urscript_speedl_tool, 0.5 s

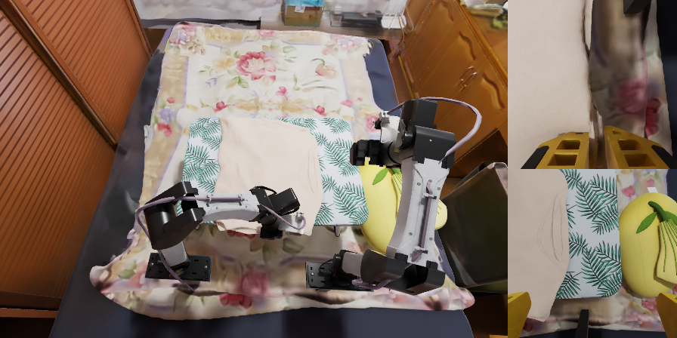R 333 614 389, 4 89 46, 100 -1 -6, 94. L 80 886 263, 28 96 -5, -11 -3 -99, 9. Camera 1198, 0 87 50, 100 0 0

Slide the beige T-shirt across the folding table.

speedl(in_tool([0.000, 0.000, 0.000, 0.00, 0.00, 0.00]), a=5) # right
rq_move(0) # right
speedl(in_tool([0.000, 0.000, 0.000, 0.00, 0.00, 0.00]), a=5) # left
rq_move(255) # left
